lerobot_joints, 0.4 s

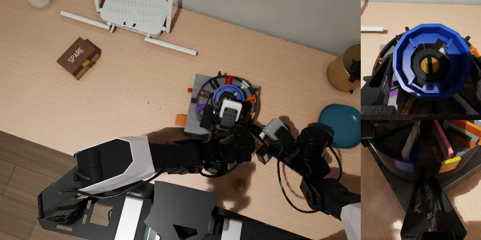R joints 21 91 -27 -34 30 -24, 299 -130 97, 46 74 -49, 85 -53 0, 6. L joints -65 122 -82 -12 60 -24, 345 -48 148, 92 -4 -40, -4 -100 -1, 79. Camera 99 21 929, 22 5 -98, 21 -98 0
{"right_j1.pos": 21.1, "right_j2.pos": 91.4, "right_j3.pos": -26.9, "right_j4.pos": -33.8, "right_j5.pos": 30.5, "right_j6.pos": -23.6, "right_grip.pos": 6, "left_j1.pos": -65.0, "left_j2.pos": 122.0, "left_j3.pos": -82.1, "left_j4.pos": -12.0, "left_j5.pos": 60.1, "left_j6.pos": -23.7, "left_grip.pos": 84}

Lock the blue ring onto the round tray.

{"right_j1.pos": 21.1, "right_j2.pos": 91.4, "right_j3.pos": -26.9, "right_j4.pos": -33.8, "right_j5.pos": 30.5, "right_j6.pos": -23.6, "right_grip.pos": 0, "left_j1.pos": -63.9, "left_j2.pos": 123.8, "left_j3.pos": -93.5, "left_j4.pos": 9.0, "left_j5.pos": 55.8, "left_j6.pos": -33.4, "left_grip.pos": 40}
